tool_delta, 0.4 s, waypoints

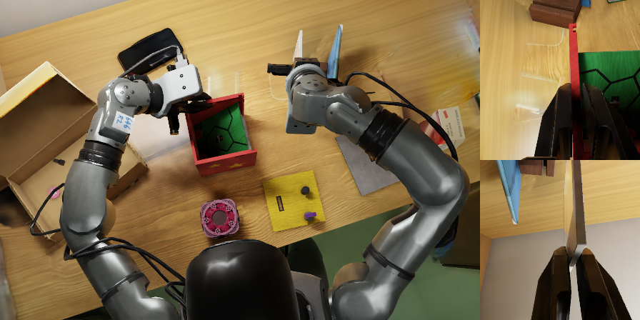R 102 737 304, 2 80 61, -100 1 3, 4. L -61 807 265, 75 64 17, 21 1 -98, 7. Camera 942, 0 98 19, 100 0 0

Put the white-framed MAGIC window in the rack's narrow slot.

R493482520504499505496 L495502503499499499493
